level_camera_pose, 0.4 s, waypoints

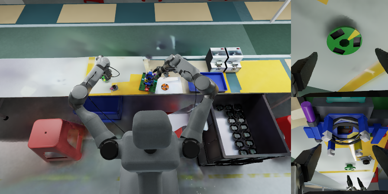R 57 1138 824, -59 79 13, -20 1 -98, 77. L -372 1178 851, -22 92 33, -82 1 -57, 83. Camera 1257, 0 88 47, 100 0 0
R514784456441579513480501402077 L407795463478592533418501443083

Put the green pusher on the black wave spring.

L405806466478593531418500443083
